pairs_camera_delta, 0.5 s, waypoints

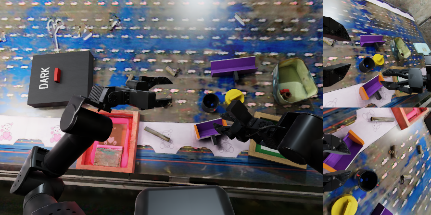R 228 55 918, -37 -11 92, 65 -74 18, 37. L 23 -57 821, 74 -10 67, -4 98 20, 52. Camera 1015, -8 -29 -95

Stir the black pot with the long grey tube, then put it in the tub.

R: position x=-144 y=+49 z=+1 rotation rx=+1.6 ry=-5.8 rz=-8.8 grip=+1 | L: position x=+0 y=+0 z=+0 rotation rx=+0.0 ry=-0.1 rz=+0.0 grip=+1
